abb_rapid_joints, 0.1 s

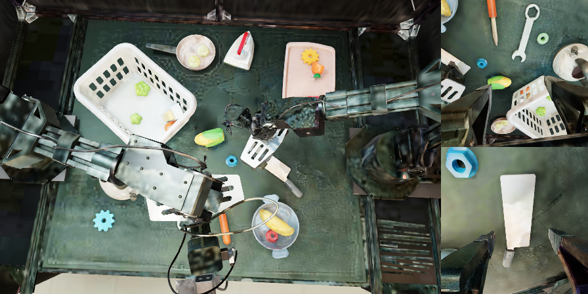R joints -2 9 25 4 63 30, -2 -147 59, -9 -13 -99, 82 -58 0, 62. L joints -19 30 -43 5 108 59, -131 14 241, 8 3 -100, -26 97 1, 62. Camera -189 -25 795, 26 0 -97, 4 -100 1
T_ROB_R: MoveAbsJ [-2.2,8.9,25.4,4.2,62.8,30.5], vmax, fine, tool0;
T_ROB_R: g_MoveTo 62.0;
T_ROB_L: MoveAbsJ [-19.3,29.7,-42.5,5.0,107.6,58.5], vmax, fine, tool0;
T_ROB_L: g_MoveTo 62.5;

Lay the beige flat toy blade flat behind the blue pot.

T_ROB_R: MoveAbsJ [-2.0,4.5,21.4,3.8,70.2,31.3], vmax, fine, tool0;
T_ROB_R: g_MoveTo 62.8;
T_ROB_L: g_MoveTo 62.6;
